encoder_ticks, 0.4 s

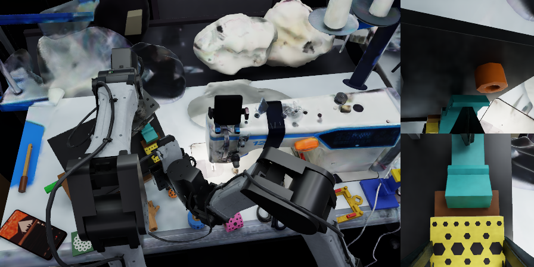R joints 52 122 54 52 25 7, 379 161 78, 87 43 -24, 44 -90 0, 54. L joints -1 107 95 -57 4 -38, 436 191 151, 36 -7 -93, 55 -79 27, 0. Camera -95 109 820, 58 -7 -81, -13 -99 0
2644,3431,2662,2644,2334,2124,54,2041,3264,3126,1404,2093,1610,0

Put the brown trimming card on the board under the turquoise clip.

2638,3459,2679,2679,2324,2113,41,2041,3264,3126,1404,2093,1610,0
